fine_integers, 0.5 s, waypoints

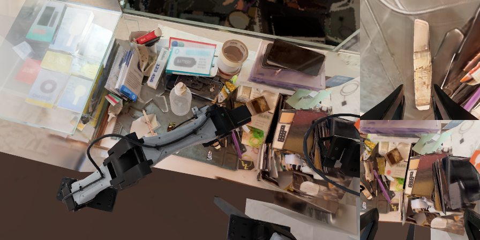R 277 -354 333, 50 -2 -87, 2 -100 3, 98. L 298 -89 39, 4 -5 -100, 62 -78 7, 34. Camera 151 0 776, 24 5 -97, 20 -98 0
27746,-35425,33310,30098,375,8080,9820,29788,-8877,3857,29057,10175,313,3402

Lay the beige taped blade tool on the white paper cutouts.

27745,-35424,33318,30096,375,8085,9820,29910,-9464,2257,28887,10097,476,3446
